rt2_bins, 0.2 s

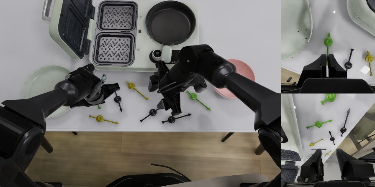R 270 -21 87, -11 38 -92, -96 -29 0, 42. L 285 170 13, 14 5 -99, 37 -93 0, 2. Camera 2 -4 857, 34 4 -94, 0 -100 -4

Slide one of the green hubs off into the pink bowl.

0 128 128 128 128 128 128 127 128 126 136 126 128 117 255
